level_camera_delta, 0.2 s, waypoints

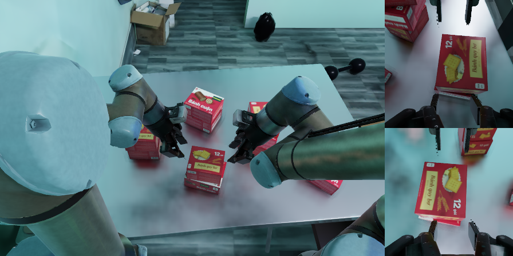R 128 736 468, -42 91 4, 11 0 99, 48. L -32 738 485, 42 91 -5, -11 -1 -99, 48. Camera 884, 0 79 61, 100 0 0

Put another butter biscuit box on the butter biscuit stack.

R499502493500503500501 L501501498501503500500
